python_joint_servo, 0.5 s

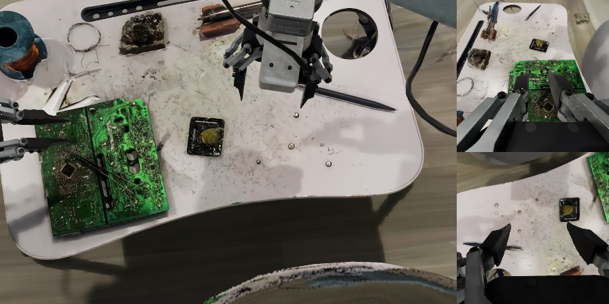R joints 21 61 -63 82 8 24 -87, 415 -62 117, -32 10 -94, 25 97 2, 74. L joints 50 -35 -14 -88 -23 1 75, 403 208 110, 9 -83 -56, -100 -10 -1, 25. Camera 118 25 974, 26 -3 -96, -10 -99 0
right.servo_j([0.367, 1.066, -1.096, 1.433, 0.136, 0.412, -1.515])
right.gripper.move(0.074)
left.servo_j([0.880, -0.608, -0.249, -1.533, -0.406, 0.026, 1.315])
left.gripper.move(0.025)

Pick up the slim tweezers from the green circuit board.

right.servo_j([0.812, 1.478, -1.796, 1.508, -0.330, 0.814, -0.751])
left.servo_j([0.384, -0.650, 0.279, -1.259, -0.385, -0.226, 1.530])
left.gripper.move(0.024)
